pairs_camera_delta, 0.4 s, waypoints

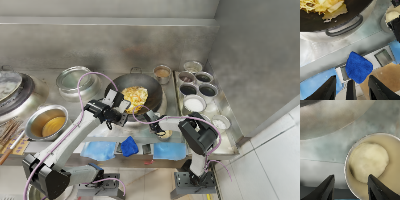R 46 192 920, 3 25 97, 99 -13 0, 38. L -149 105 726, 17 29 94, 91 32 -26, 37. Camera 917, 1 -64 -77

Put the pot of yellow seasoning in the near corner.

R: position x=-4 y=+41 z=+56 rotation rx=-0.3 ry=+0.0 rz=-0.1 | L: position x=+0 y=+0 z=+0 rotation rx=-0.1 ry=-0.1 rz=+0.0 grip=+1
